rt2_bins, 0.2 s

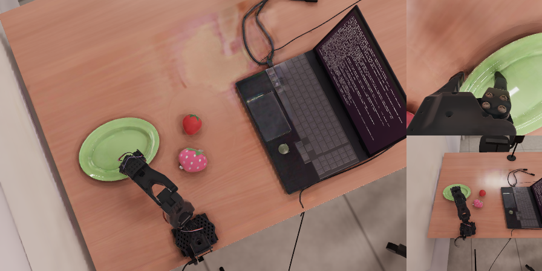R 203 72 19, 1 1 -100, 75 66 2, 39. Camera -96 15 1587, 19 -9 -98, -44 -90 0

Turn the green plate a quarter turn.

0 128 128 128 128 128 129 172
